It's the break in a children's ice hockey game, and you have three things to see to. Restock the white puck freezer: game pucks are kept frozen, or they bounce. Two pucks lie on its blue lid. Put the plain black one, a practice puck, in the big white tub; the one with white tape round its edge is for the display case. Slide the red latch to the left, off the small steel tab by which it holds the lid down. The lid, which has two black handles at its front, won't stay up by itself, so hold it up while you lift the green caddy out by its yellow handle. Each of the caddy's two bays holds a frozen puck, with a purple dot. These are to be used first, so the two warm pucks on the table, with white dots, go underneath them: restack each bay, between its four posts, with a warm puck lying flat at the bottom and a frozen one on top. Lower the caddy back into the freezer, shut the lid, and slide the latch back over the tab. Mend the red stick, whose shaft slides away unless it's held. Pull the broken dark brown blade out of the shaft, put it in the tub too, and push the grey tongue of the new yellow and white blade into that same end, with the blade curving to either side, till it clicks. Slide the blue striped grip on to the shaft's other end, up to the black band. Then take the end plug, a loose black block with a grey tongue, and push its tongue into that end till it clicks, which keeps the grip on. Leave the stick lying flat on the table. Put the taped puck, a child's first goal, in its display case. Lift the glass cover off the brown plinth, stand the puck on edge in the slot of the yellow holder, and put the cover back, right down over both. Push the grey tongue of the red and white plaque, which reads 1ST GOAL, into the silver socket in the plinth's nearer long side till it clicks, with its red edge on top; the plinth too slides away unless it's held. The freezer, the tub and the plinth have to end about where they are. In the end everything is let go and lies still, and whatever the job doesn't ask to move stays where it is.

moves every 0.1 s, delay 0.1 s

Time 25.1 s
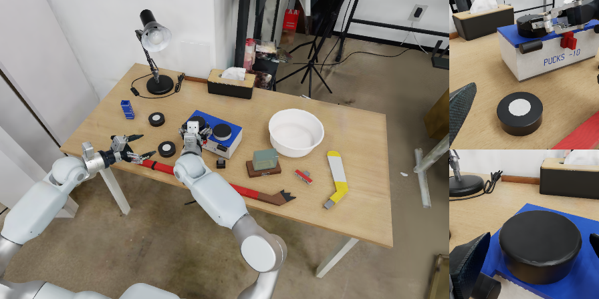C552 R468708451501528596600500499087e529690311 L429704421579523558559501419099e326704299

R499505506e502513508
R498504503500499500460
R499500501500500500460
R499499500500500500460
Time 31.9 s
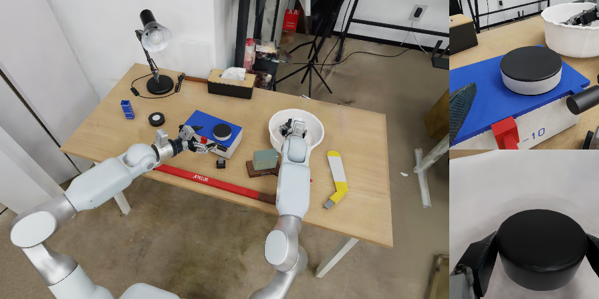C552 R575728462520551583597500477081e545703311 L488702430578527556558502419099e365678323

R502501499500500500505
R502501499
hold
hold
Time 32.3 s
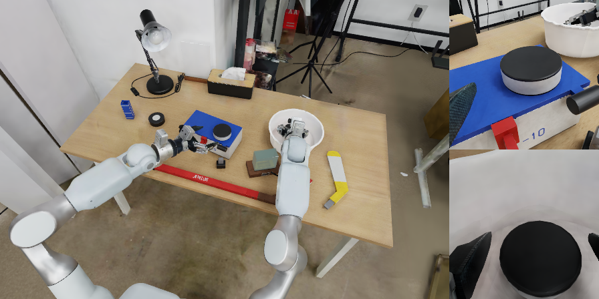C552 R575729462520551583597500477086e545703311 L488702430578527556558502419099e365678323

hold
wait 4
R498488491
R496476482
R494470480
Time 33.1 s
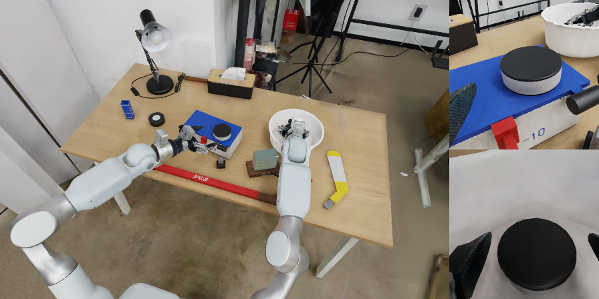C552 R576725459521551583597499476086e547700307 L488702430578527556558502419099e366678324

R490474479502498500511 L509505507
R488478476504497499511 L517511514
R489479475504497499508 L519514516
R485481474505496499500e513477463 L516509514
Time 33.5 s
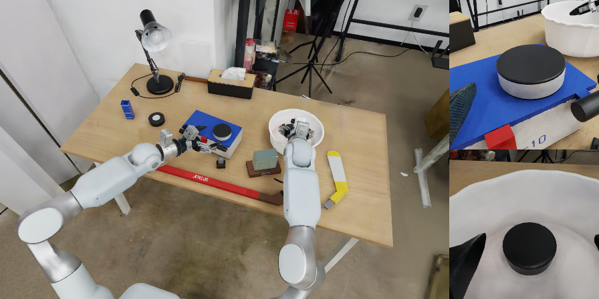C552 R574714449520547586598499478096e554691295 L493707434578527556558501418099e370678327

R484481473507496499500e513479461 L515506513
R489484472506497499500 L514505512
R488486472506496499500 L513504511
R487484473506496499500 L512502510
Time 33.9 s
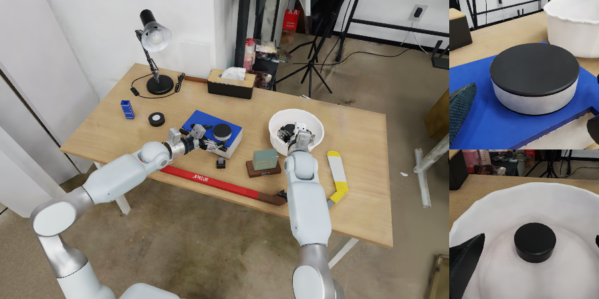C552 R570706439516538591599500483096e560685280 L499710439578527556558501419099e376679331

R488484474506497499500 L511501508
R491490485504498499500 L507501505
R492494487503498499500 L504499502501500500460
R494493487503498499500 L502498500501500500460
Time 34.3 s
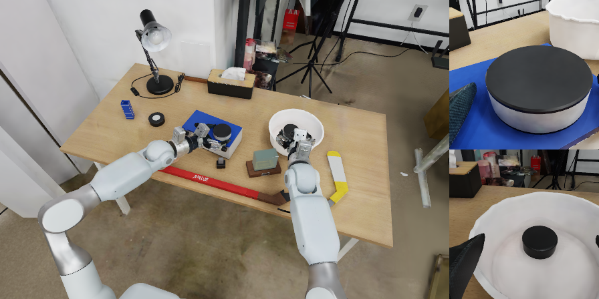C552 R566701431514532594599499486096e564684270 L501710441578527556558501419090e379680333

R495491487503498500500 L502498500500500500460
R495493490502498500500 L501498500500500500460
R496494492502499500500 L501498500501500501460
R497495494 L501498500501500500460
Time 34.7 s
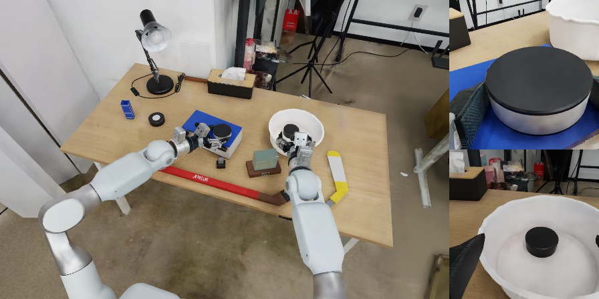C552 R565698427512528595599500488096e566684265 L502710441578527556558501419076e379680333

R497496494502499499500
R497495494
R497496494502499500500
R497496495
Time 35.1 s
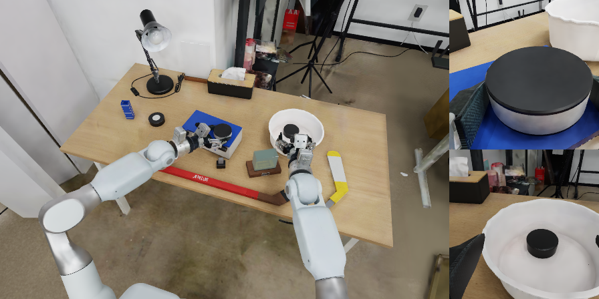C552 R564696425511526596599499489096e567684263 L502710441578527557558502419076e379680333

R499498497
hold
hold
hold
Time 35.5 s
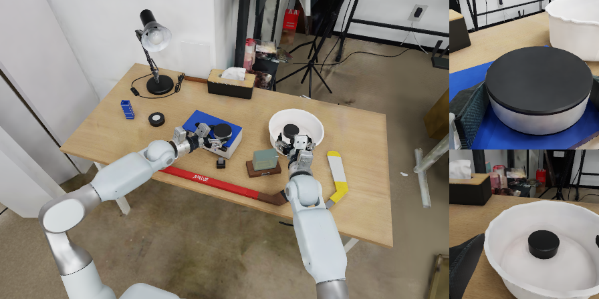C552 R564696424511525596599499489096e569685260 L502710441578527557558502419076e379679333

R486499493504497498500 L502486495499500499490
R473498486507494497500 L504472491498500498490
R464501483508491497500 L507460488498501497490
R477502490505494498500 L504473493
R478502489504495498500 L503482488497501496490
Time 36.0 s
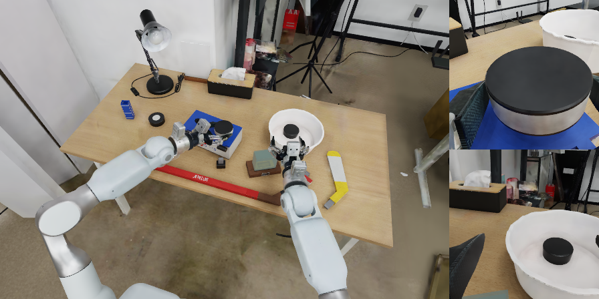C552 R554695419503515599600496497096e571687255 L503699437579526556558498419076e378678330

R472498486507494497500 L503485480494501493490
R465499482509492497500 L504480473493502491490
R464501482508491497500 L504485472492502490490
R464501482508492497500 L503491473491502490490e479511501
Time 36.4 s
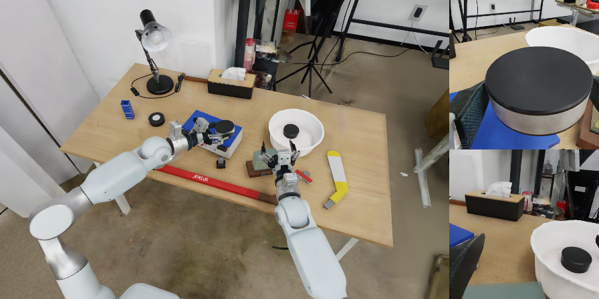C552 R541694412493502600599490507096e575691251 L504692427583521552555481419076e373678329

R464499483508492496500 L503494474492502491490e478514504
R465501482508492496500 L503495474492503491490
R466500482509492497500e508512495 L504496473491503491490
R465501482508492497500 L503495474491502491490
